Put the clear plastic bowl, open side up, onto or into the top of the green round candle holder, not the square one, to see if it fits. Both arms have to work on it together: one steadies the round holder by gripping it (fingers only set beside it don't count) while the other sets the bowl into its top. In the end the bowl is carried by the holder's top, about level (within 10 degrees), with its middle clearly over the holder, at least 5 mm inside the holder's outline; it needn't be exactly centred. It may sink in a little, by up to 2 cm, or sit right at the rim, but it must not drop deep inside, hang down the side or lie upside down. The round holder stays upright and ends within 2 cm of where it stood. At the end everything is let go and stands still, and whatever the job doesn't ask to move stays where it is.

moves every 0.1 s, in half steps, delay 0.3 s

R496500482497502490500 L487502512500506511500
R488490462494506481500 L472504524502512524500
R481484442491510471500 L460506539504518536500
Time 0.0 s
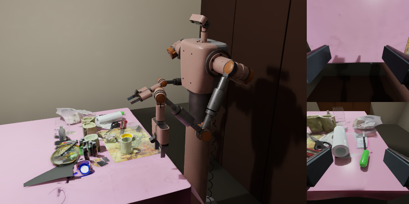C520 R460697790413537469466500594078e597674849 L513696592500600501467499594078e573677606

R479480429489512466500 L455508548503522544500
R477478422488512464500 L454508551503524546500
R477478422488512464500 L453510553505524546500
R483480424488512464500 L455510554505524546500
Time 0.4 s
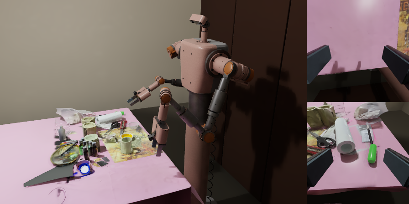C520 R459699780421555471472510595078e588682833 L505696599477597505480491598078e580682609

R489484426489512464500e374522406 L459510553505522546500
R500488428489512464494e379512435 L464508553505522546500
R507492432491508465494 L465510555505522544500
R517498436489510464487 L467510556505522544500
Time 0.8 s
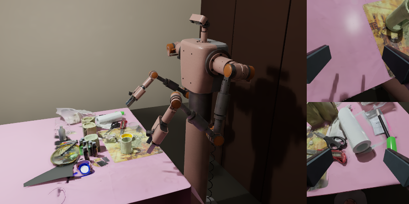C520 R457698764440575474488524596076e566691805 L494697612444581516506485599078e597689617

R525502437488512462489e425490449 L471510556505522544500
R536508441488510462485e432492471 L475512557505522544500
R539510446492508463488 L477514558505522544500
R545514446490510462485 L478514556506520543500e562496480
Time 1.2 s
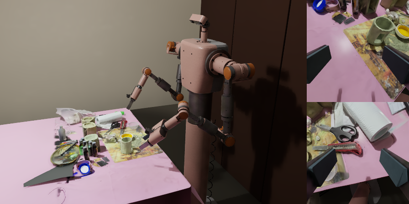C520 R461700754459587473502531595063e552690794 L488697623426561528526487596078e611692622

R546512444490510462488e470488472 L478514556506520543500e547492459
R540510455493510468489e466496494 L483514547504518536500
R530508464494506476492 L487514536505514527500
R514502478496502488500 L492510516503506514500
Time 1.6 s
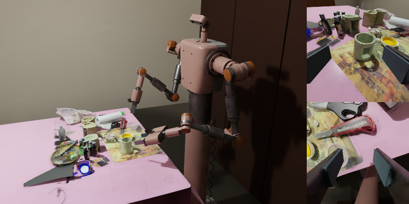C520 R471705744483594469519534592042e544688788 L482697636416532544545496589078e623692621

R501496492e490500503 L497510501
R495492496e491502507 L499504496
R498492495 L499504496
R497494497 L499504496
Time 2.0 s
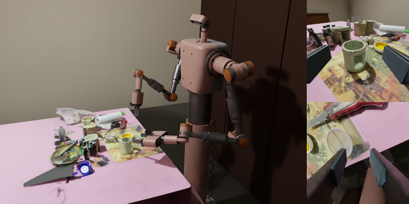C520 R475706740493594468524533591035e541688787 L481699641416520550551500586078e625691616

R498492495
R499494497
hold
hold
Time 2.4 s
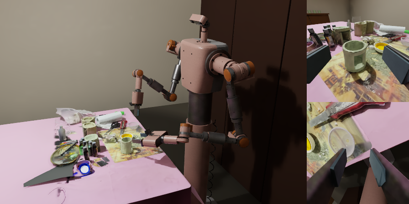C520 R475706740492594468524533591035e540688787 L481699640415520549550500586078e625691616

R495510492 L486514503
R491522484 L473526509
R490532480500500500495e491510531 L459538515499502497500
R491536478500502500495e485512541 L450542520
R495532485 L455532520
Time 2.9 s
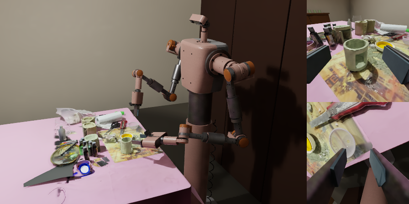C520 R474708737492594467525534591033e539688789 L478703641416521549550500586078e622691616

R497526490 L463520519
R499522491e488508532 L465512519
R498522493e483508541 L465510519
R499522497502496501495 L472508518
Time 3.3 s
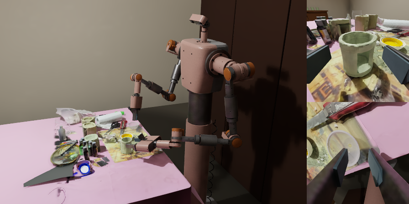C520 R473714734492594467526534591030e538689793 L469709645416522550551500586078e614692618

R497516497499498502495 L478508513
R499508497 L487504508
Re491502514 L495500502
Re489500513
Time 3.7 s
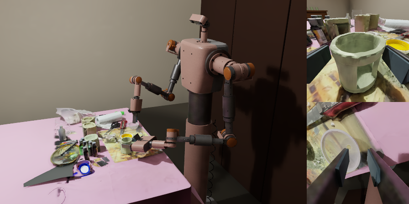C520 R472717733491594467525534591026e537690797 L464710647416522550551500586078e610692619

hold
hold
hold
R500500500501500498495 L500500500500500500495
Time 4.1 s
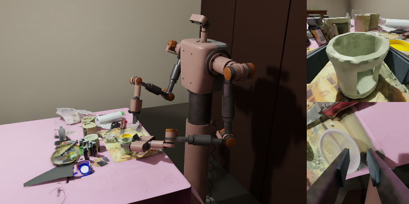C520 R473718733492594467525534591026e536690798 L464710648416522550551500586078e609692620

R499502502501500498495 L500500500500500500495
R498500499500500500492 L500500500500500500492
R500500500500500500492e490500511 L500500500500500500492
R500500500501500498492e488500510 L500500500500500500492
R499502502502500501493 L500500500500500500492
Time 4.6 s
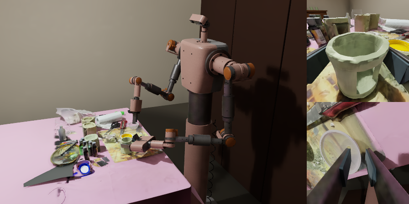C520 R472718733492594467525534591017e535690799 L464710648416522550551500586071e609692620

R500500500500500500495 L500500500500500500495
R500500500500500500495 L500500500500500500495
R500500500500500500495 L500500500500500500506
hold
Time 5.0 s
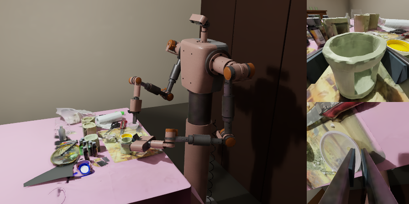C520 R472718733492594467525534591006e534690800 L464710648416522550551500586069e609692620

hold
hold
R498478489500500500506
R498456476
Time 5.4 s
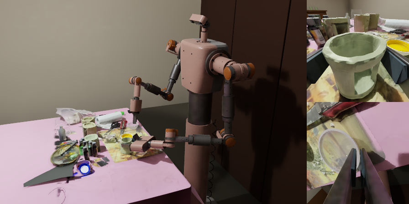C520 R472718733492594467525534591004e533690799 L464710648416522550551500586069e609692620

R496438452
R493428432e437472452
R491438401e432462441
R488454381
R490462369
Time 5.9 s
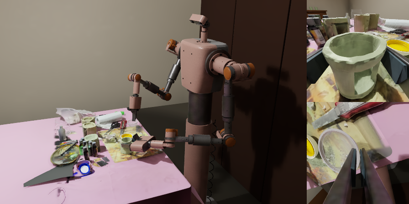C520 R471708725492594468526533591005e527686791 L464710648416522550551500586069e609692620

R491466367e449444424
R492468368e443438433
R489468371
R490474373 Le502498490
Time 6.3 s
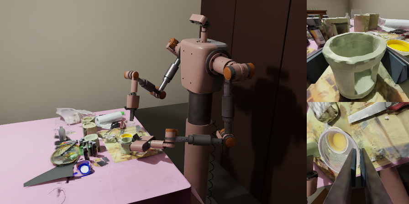C520 R468699697492594468526533591005e515675775 L464710648416522550551500586069e609692620

R491480378 Le502498488
R491490390e416412468
R487496400
R488502421
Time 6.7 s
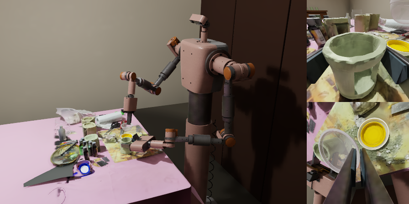C520 R467695675492594468526533591005e505662764 L464710648416521550551500586069e609692619

R486502438
R488500468
R489500494
hold
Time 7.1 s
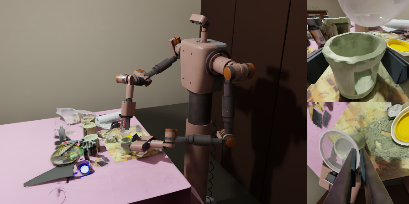C520 R466695656493594466526534590005e492647760 L464710648416521550551500586069e609692619

hold
hold
R507508498500500500500
R511516498
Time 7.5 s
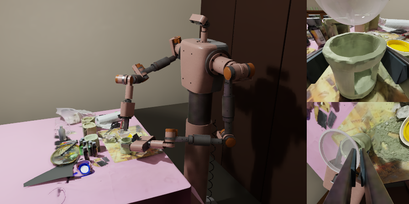C520 R465695656491594467525534590005e488641759 L464710648416521550551500586069e609692619

R511522498
R511524498
R507520498
R503518499
R500514500
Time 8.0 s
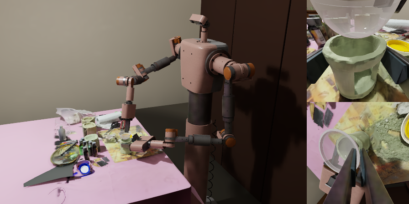C520 R466699655491594467525534591005e488642760 L464710648416521550551500586069e609692619

R499512502
R500506500
hold
hold
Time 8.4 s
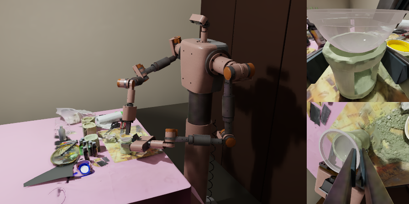C520 R467701654491594466525535590005e488642760 L464710648416521550551500586069e609692619

hold
R499502502500500500517
R499502502500500500517
R499500502500500500506
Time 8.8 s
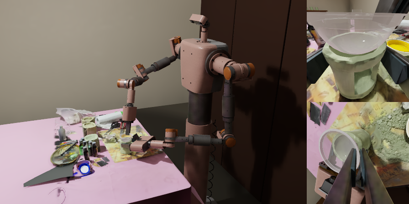C520 R467701654491594466525535590005e488642760 L464710648416521550551500586069e609692619

hold
hold
hold
R502488505 L500500500500500500514
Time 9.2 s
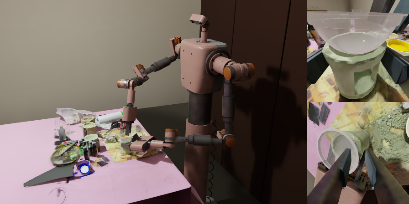C520 R467701655491594467525534591021e488642760 L464710648416521550551500586069e609692619

R503476510 L500500500500500500510
R504462512 L519496490
R503452516e506512502 L537492479
R505446517e511514500 L557486465
R507450515 L571484457
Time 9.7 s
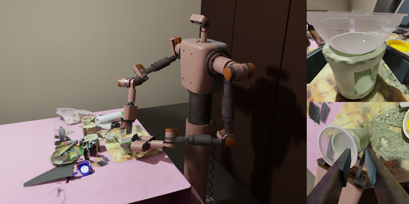C520 R468696657491594467525534591021e488643761 L466709647416521550551500586078e612692617

R505458515 L565486462
R502464513 L552490468
R500480506e505504498 L530494483
R499494502e510506495 L510500495
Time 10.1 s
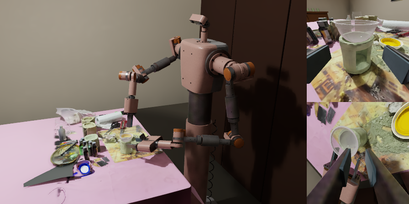C520 R470688659492594467525534591021e488644762 L477707641416521550551500586078e620691614

hold
hold
hold
hold
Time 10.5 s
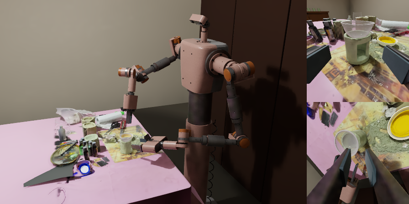C520 R468685661491594466525535590021e487643762 L480706638416521549551500586078e625690612

hold
hold
hold
hold
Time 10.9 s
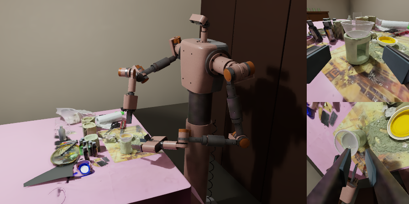C520 R468685661491594466525535590021e488644762 L480706638416521549551500586078e625690612

hold
hold
hold
hold
